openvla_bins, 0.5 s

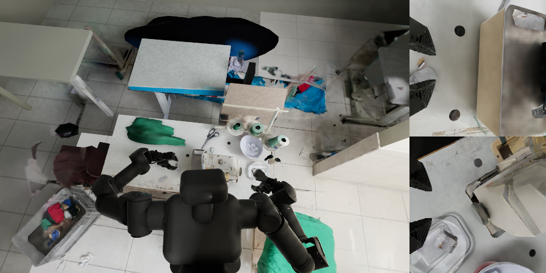R 321 297 1289, -26 12 96, 63 -73 26, 42. L -198 193 1408, 51 32 80, -6 94 -34, 38. Camera 1451, -1 -34 -94

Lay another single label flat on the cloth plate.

128 128 128 128 128 128 116 123 138 134 128 128 128 107
